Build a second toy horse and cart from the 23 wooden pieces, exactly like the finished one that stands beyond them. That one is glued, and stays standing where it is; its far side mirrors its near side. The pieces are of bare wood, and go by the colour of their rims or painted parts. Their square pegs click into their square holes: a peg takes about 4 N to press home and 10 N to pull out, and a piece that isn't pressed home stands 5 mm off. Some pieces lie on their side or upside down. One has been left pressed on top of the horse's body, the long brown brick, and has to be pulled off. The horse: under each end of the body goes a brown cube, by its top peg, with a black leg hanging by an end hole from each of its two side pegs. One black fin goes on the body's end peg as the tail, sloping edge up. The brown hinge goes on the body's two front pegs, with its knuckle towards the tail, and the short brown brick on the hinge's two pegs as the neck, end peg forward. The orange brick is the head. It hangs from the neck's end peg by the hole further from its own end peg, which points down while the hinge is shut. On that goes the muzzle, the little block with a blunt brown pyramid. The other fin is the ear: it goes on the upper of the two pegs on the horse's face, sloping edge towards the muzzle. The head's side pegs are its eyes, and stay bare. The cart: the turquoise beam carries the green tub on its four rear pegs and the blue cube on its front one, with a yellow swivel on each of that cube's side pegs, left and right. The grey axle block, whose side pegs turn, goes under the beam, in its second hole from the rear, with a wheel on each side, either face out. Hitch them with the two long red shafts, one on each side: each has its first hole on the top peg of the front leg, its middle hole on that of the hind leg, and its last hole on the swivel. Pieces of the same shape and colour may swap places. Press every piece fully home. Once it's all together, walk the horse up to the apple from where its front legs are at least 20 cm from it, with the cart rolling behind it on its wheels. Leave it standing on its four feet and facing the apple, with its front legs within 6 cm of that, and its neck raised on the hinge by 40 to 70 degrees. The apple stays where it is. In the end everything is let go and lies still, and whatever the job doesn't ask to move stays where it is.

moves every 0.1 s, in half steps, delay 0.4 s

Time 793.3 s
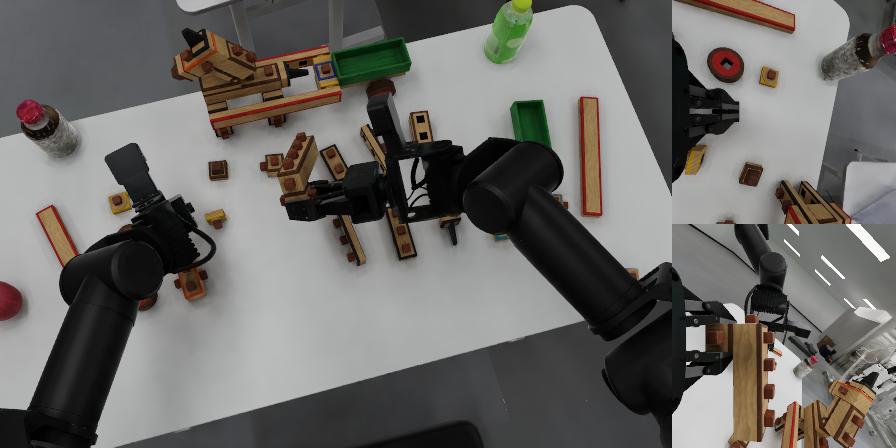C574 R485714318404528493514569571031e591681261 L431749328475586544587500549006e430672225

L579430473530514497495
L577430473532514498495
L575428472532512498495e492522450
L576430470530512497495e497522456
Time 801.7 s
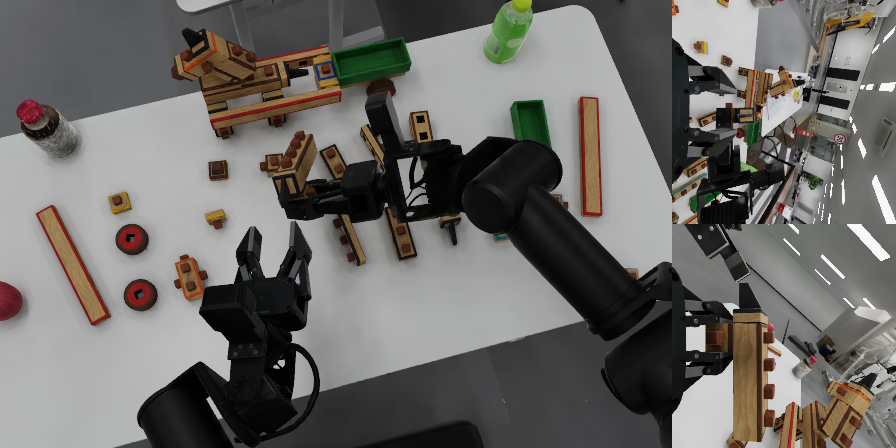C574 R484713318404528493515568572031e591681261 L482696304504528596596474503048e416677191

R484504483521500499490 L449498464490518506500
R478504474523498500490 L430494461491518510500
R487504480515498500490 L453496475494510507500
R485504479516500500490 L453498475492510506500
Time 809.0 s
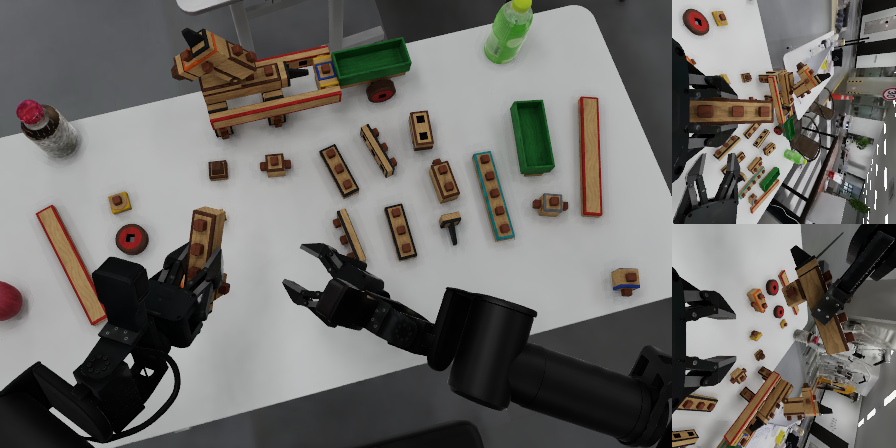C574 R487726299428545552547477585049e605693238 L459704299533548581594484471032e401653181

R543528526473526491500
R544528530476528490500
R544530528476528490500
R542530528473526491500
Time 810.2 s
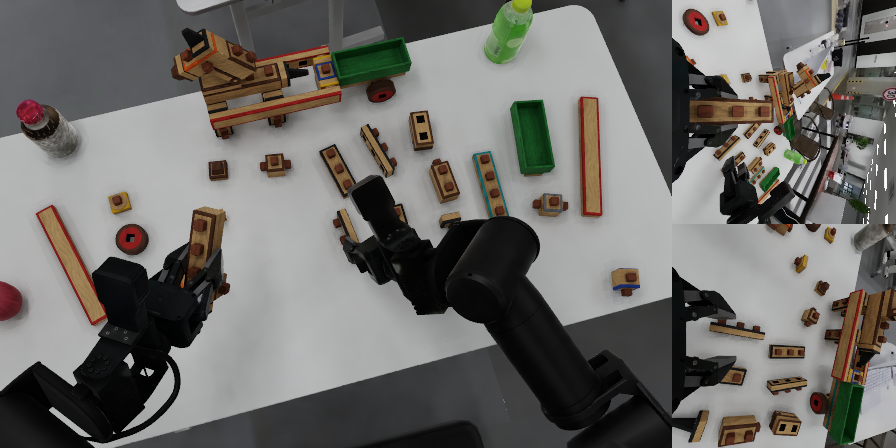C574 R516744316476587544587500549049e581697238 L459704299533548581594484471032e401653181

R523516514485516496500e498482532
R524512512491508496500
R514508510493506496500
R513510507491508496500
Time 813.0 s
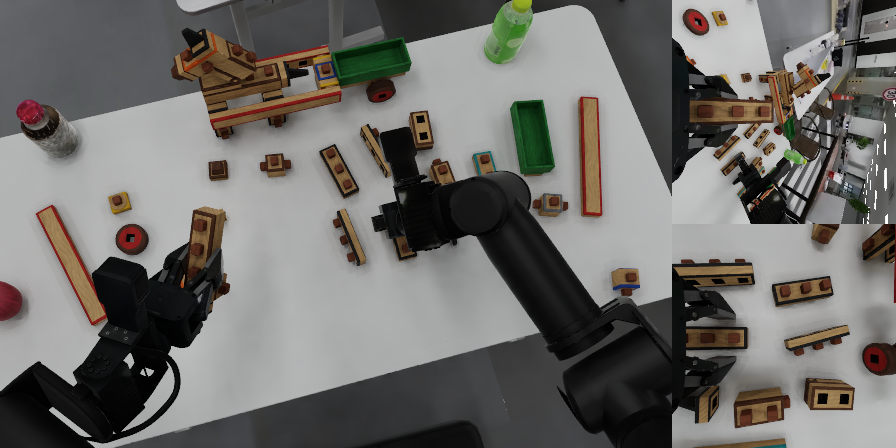C574 R527759326493597525597500525049e580686256 L459704299533548581594484471031e401653181

R507502504501500496460
R502500501500502500463
R498500499500500500470
R498502499500500500470
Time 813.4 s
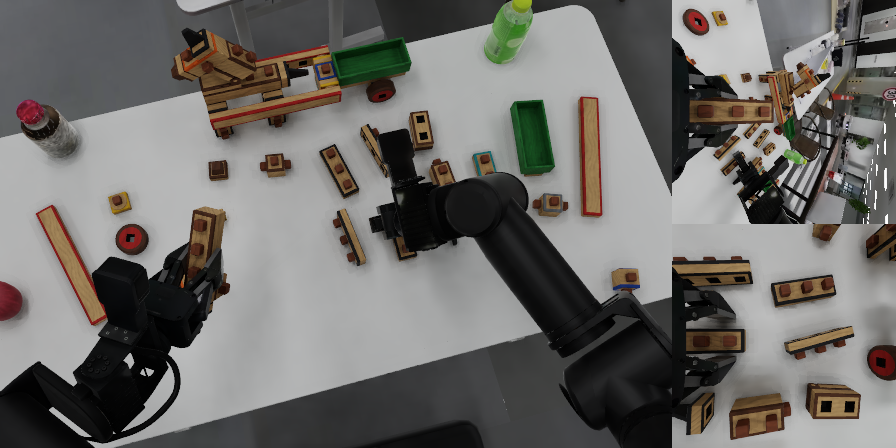C574 R526761326493597525597501525043e580685257 L459704299533548581594484471031e401653181

R498500499500500500470
hold
hold
hold
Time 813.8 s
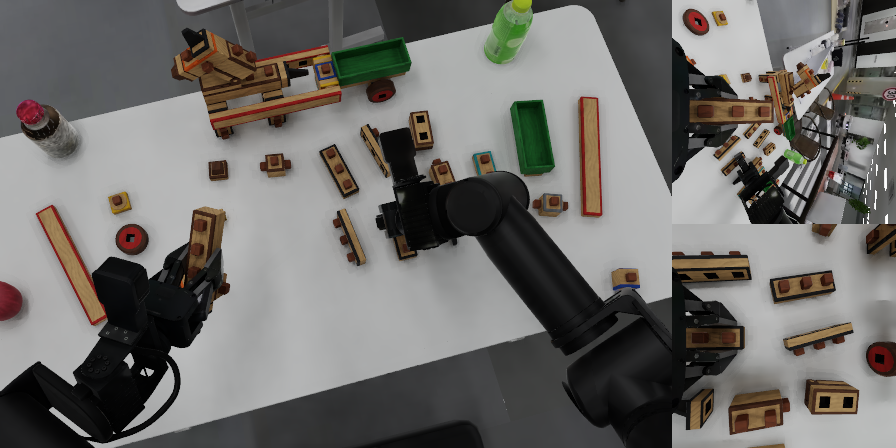C574 R527761327494597525597500524031e581684258 L459704299533548581594484471031e402654183

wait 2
R500496500 L505520522493494502490
R500492500 L509540544484490506490
R500492500 L514538551484490506490
R500490500 L511536554486490507490
R501490498 L510542556484488506490
R500490500e516494508 L511540552484488506490
R502490501e518492509 L511538552484490506490
R507488506 L511542554482490506490
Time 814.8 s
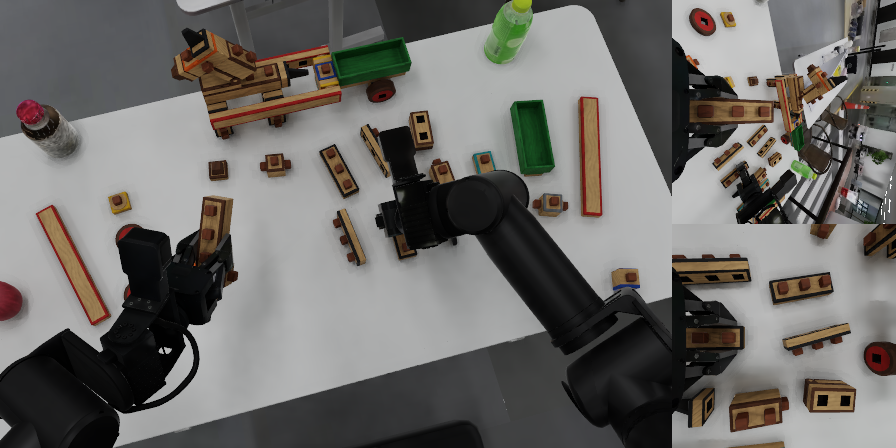C574 R527760327494597525597500524031e581684258 L461712306526558577597485479032e405661191

R501488504 L511540552484490506490
R499488502 L511540552483488508490
R501488502 L511544554481488508490
R501488502 L512540551484490506490
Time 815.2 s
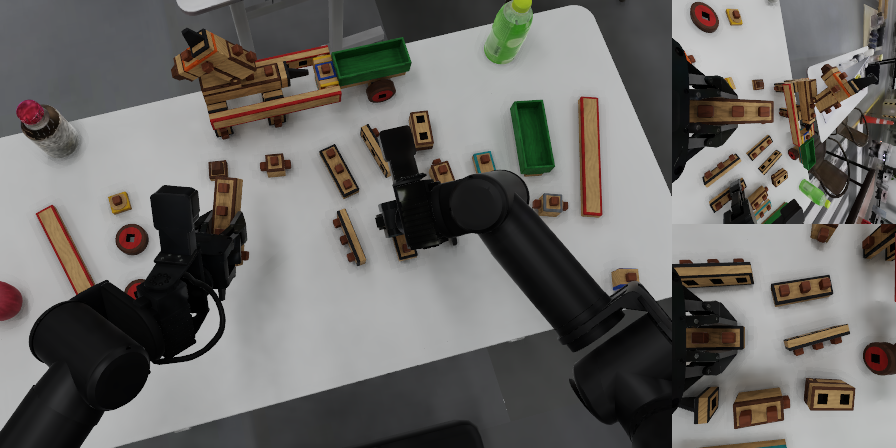C574 R527758326494597524597500524031e583684259 L463721316516569571599488489032e413668205

R501488502e514492508 L508540550483488508490
R501488502e516490510 L508542548483488508490
R505490505 L509536544486492505490
R501488504 L504530534490494506490
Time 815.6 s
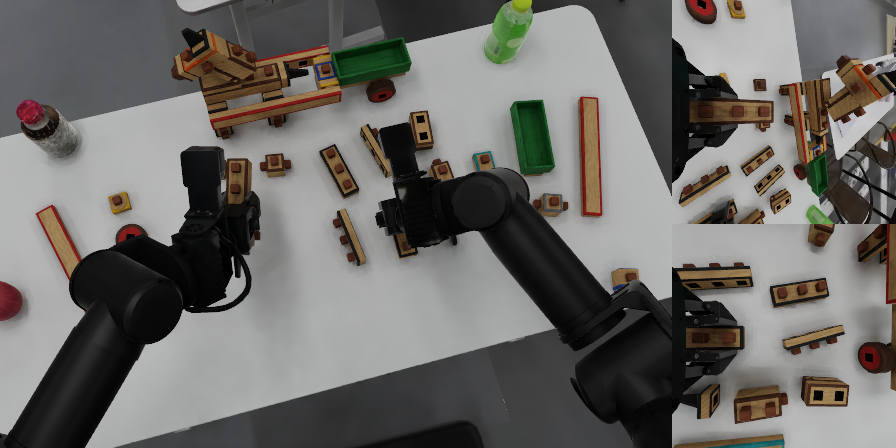C574 R527756326494597525597500524031e583683259 L465730327507578562600492498031e424671220

R499488502 L499526527492494506490
R501490502 L503522519493496502490
R501492502 L502516517493496502490
R501494502 L497510510
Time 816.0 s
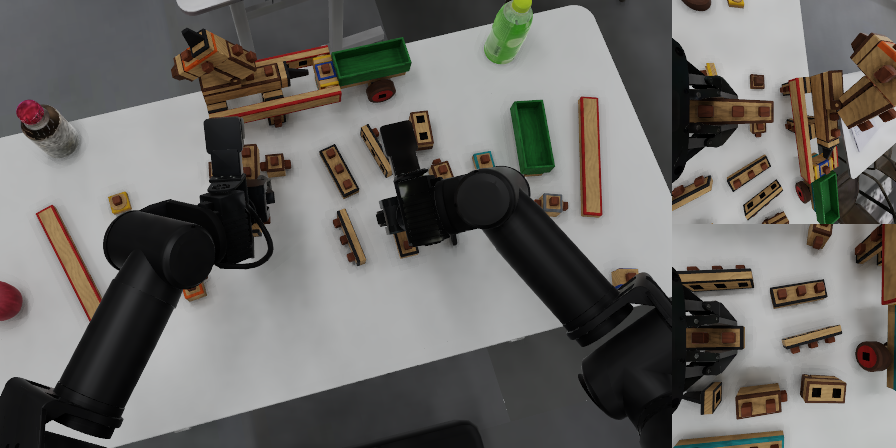C574 R527755326494597524597500524031e585682260 L467739335500584554600496506031e436670232

R501494502 L499508504
R501492502e513492507 L496512501
R501492502e514490510 L498516501
R505492505 L498518499
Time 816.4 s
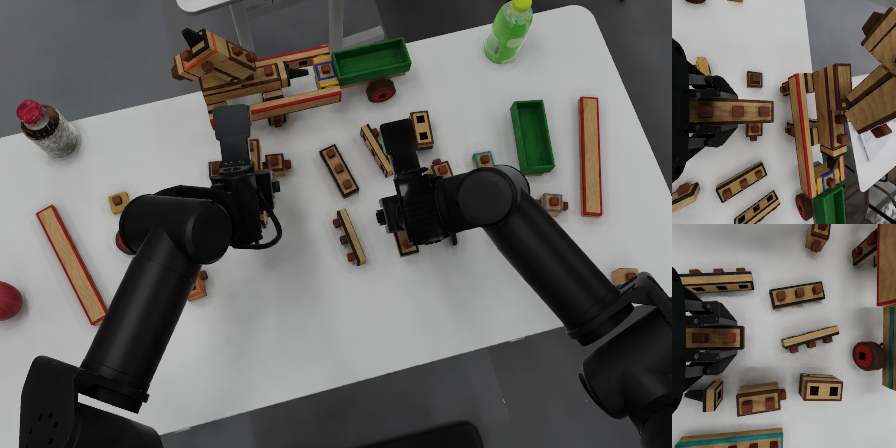C574 R527753326494597525597500524031e585682260 L468743339496587549600499509031e444669238

R501492502 L498518499
R499494502 L499514498
R499496502 L499508498
R501496502
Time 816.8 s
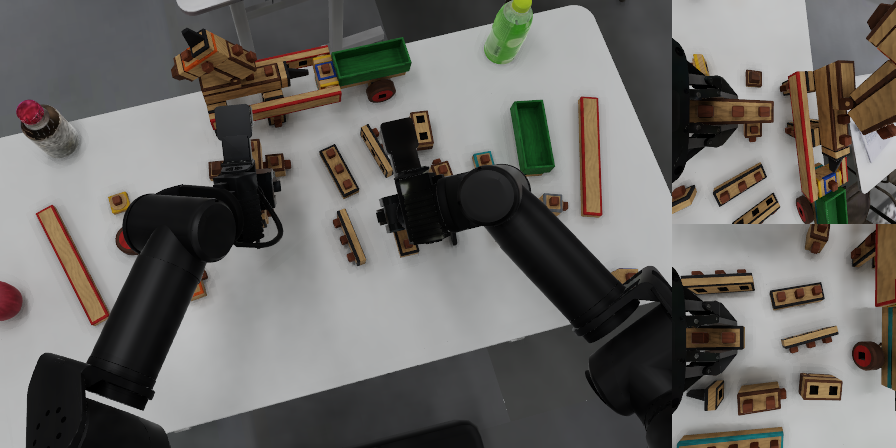C574 R527752326493597524597500524031e586681261 L468745339496587550600499509031e445668239

R501496502
hold
hold
hold
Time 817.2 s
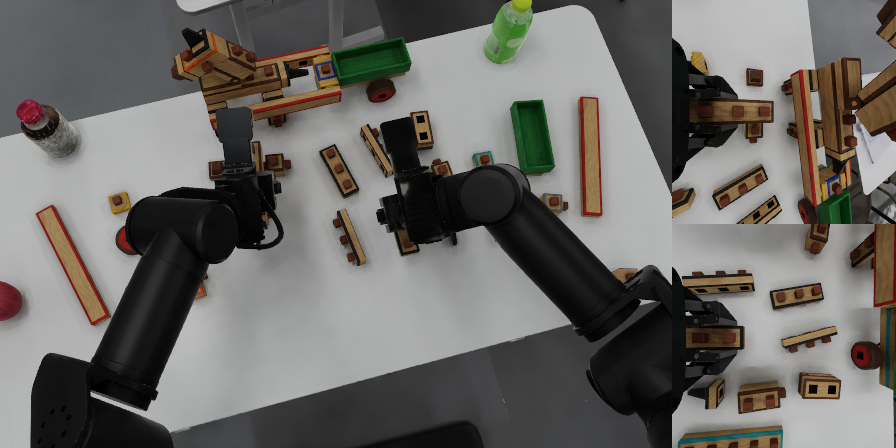C574 R527752326494597525597500524031e587681261 L468747339496587549600499509031e446669239

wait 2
L516502500
L531502502
L537502501
L524502502
L516502500502500501490
L515502500
L517502498
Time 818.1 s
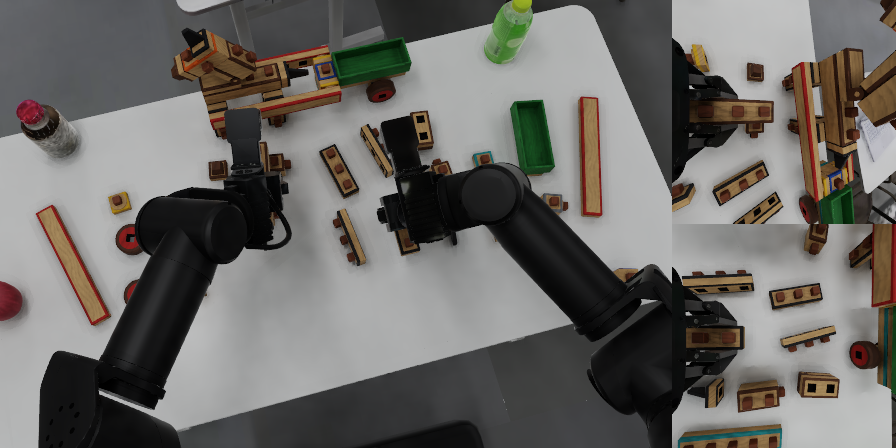C574 R527751327494597525597500524031e587681261 L471747339496587550600499509031e448669240

L514500502
L510504501
L502506501
L500508500
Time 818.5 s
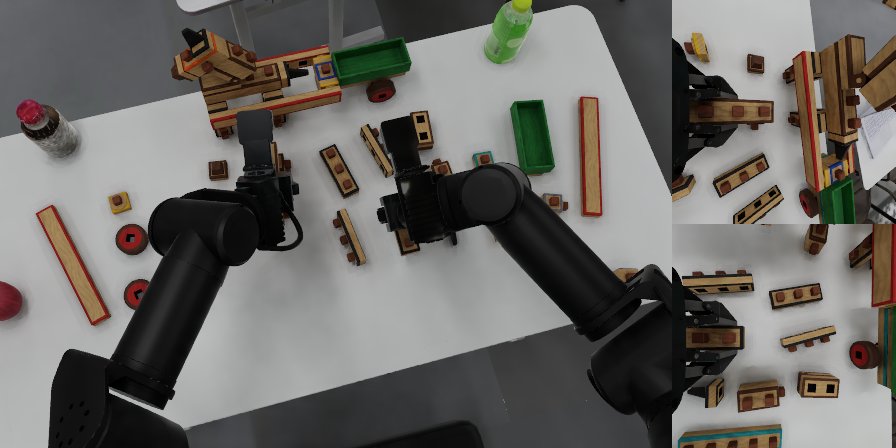C574 R527751327494597525597500524031e587681261 L475748339496586550600499509031e450670240

L500508500
L502504499
hold
hold
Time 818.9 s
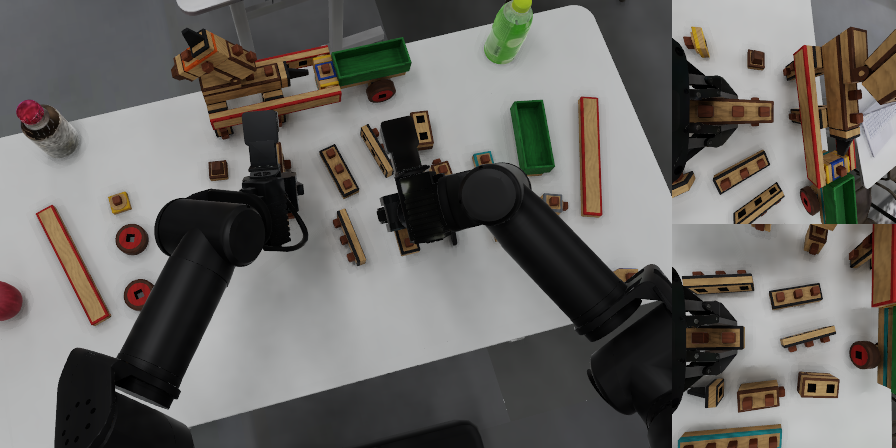C574 R527751327494597525597500524031e587681261 L476749340496586550600499509031e451671240

hold
hold
L499502502
hold
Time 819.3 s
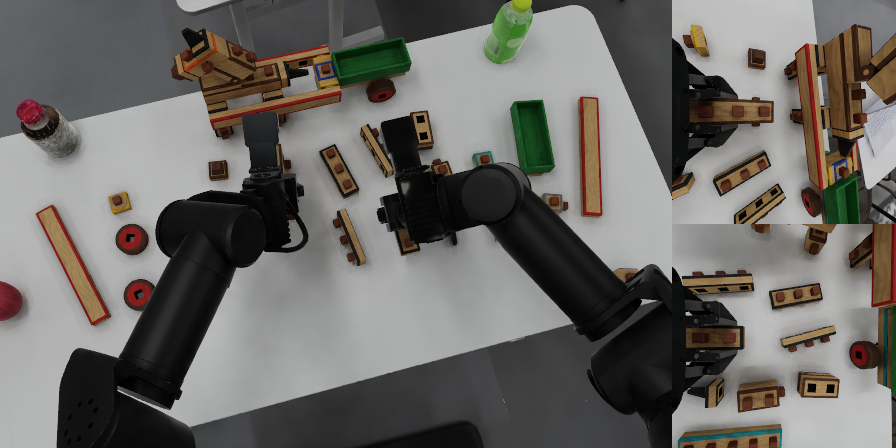C574 R527751327494597525597500524031e587681261 L476750339496586550600499509031e451671240

hold
hold
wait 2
L501504502
L501510502
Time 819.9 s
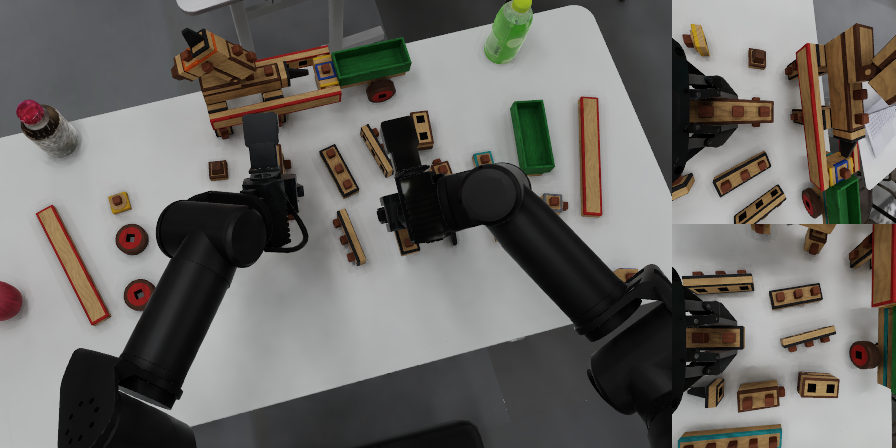C574 R527751327494597525597500524031e587681261 L476750339496586550600499509031e451671240

L500510500
hold
hold
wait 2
L501504498
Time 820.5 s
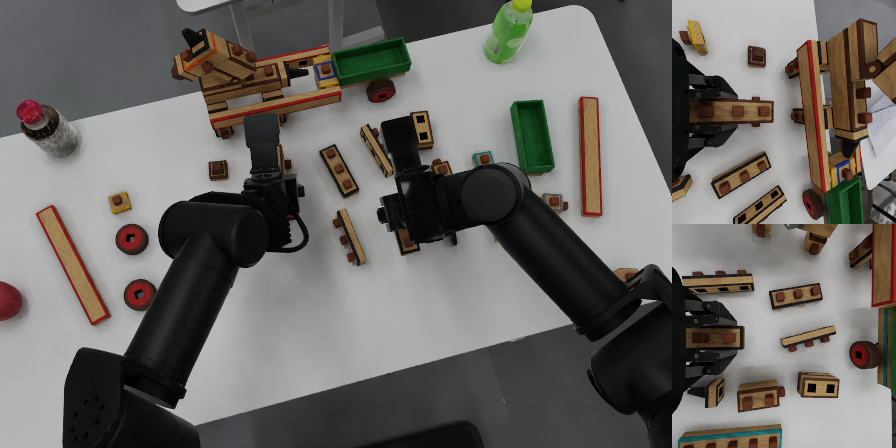C574 R527751327494597525597500524031e587681261 L476752340496586550600499509031e453671241

L501508498498500501490
L501514496
L499514496
L500514494495498503490
L500512492495496505490
L498508493496502499490
L494508492498508493490
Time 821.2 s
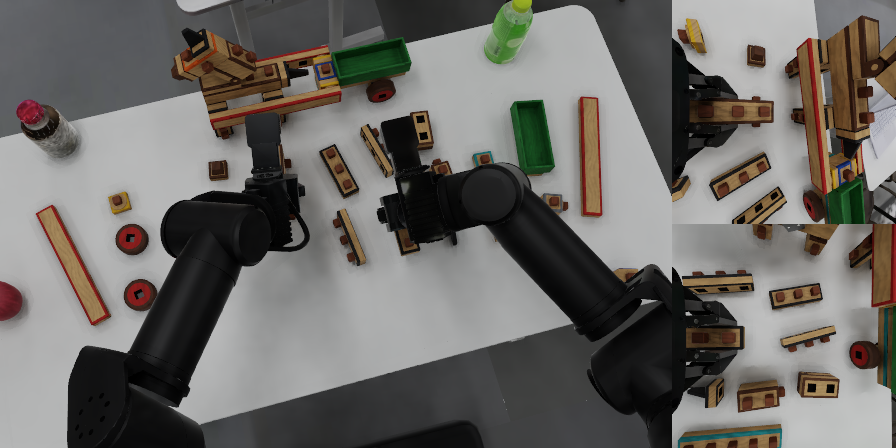C574 R527751327494597525597500524031e587681261 L476753340495586550600500509032e454670241

L494508492501504498490
L496510491505498503490
L501506496
L502502499496498499490e500490508
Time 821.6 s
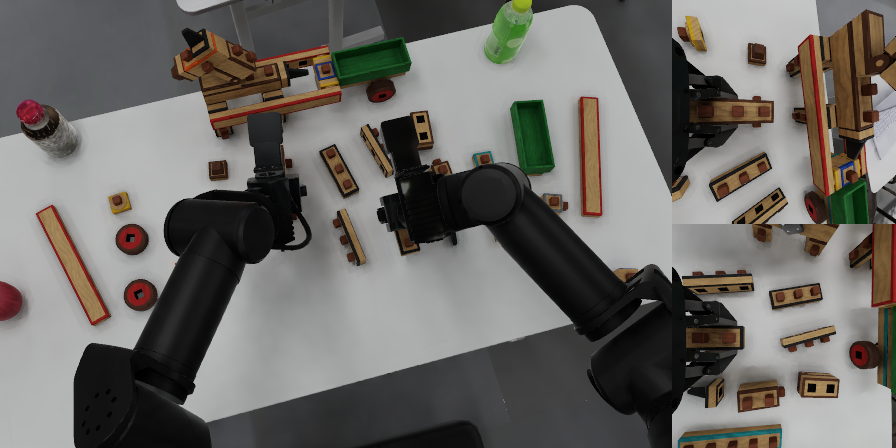C574 R527751327494597525597500524031e587681261 L476753340497587549600499508032e455670241

L501502496e501486511
hold
hold
hold
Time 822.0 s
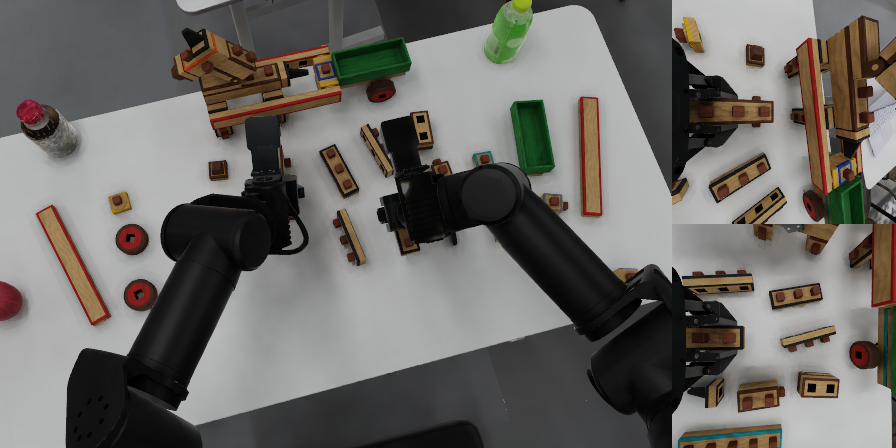C574 R527751327494597525597500524031e587681261 L476753340496586551600500509031e453671240

hold
R479482493513494507490 L500476500
R459462483523486514490 L502452501
R452458471527482517490 L503430505502508494490
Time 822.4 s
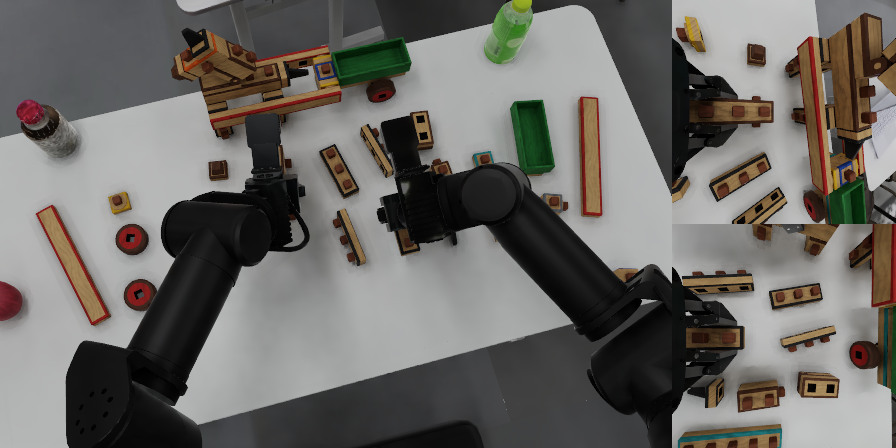C574 R527751327494597525597500524031e588681261 L476753340496586550600500509031e453669242

R454460469527484515490 L504424501501516488490
R452460469527484515490 L497432495498524483490
R450460468527482517490 L500440494497528481490
R454460469527482517490 L498444493496528483490
R454460469525482515490 L500446492498530483490
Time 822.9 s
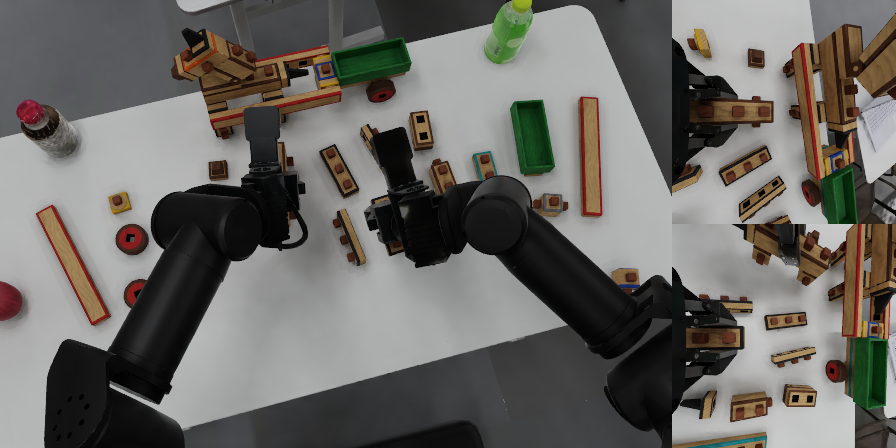C574 R519743325482590540594504533031e593684256 L477744339500588548600497505031e448667241

R452460469525484515490 L498446491498530483490
R452458469527484517490 L497446489496530483490
R453460467527482517490 L499446489496530483490
R453460467525482515490 L496448491496528483490
